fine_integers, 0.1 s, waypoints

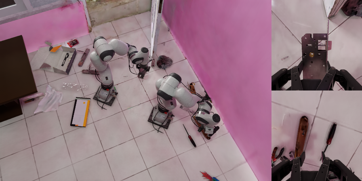R -85 -672 164, 4 10 -99, -90 44 1, 52. L 278 37 134, -2 0 -100, 10 -99 0, 67. Camera -909 -379 2214, 41 17 -90, 39 -92 1
-8455,-67219,16422,-16153,25886,1035,5196,27754,3725,13444,-31338,-1574,342,6746

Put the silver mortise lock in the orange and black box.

-10170,-67698,15057,-15468,26036,1039,5184,28339,7660,14684,-31342,-1221,-62,2761
